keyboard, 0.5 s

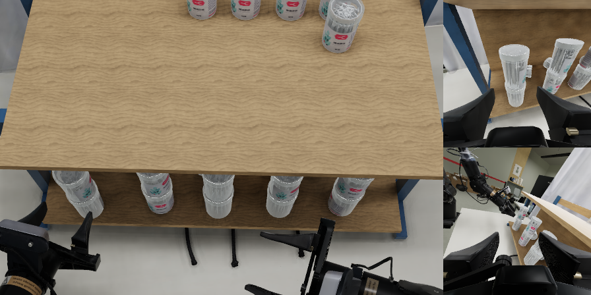R 57 745 203, -93 14 35, 28 -37 89, 67. L -247 826 300, 21 35 91, 97 0 -22, 68. Camera 989, 0 89 46, 100 0 0

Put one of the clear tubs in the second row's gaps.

L> d5 f11 w37 x1
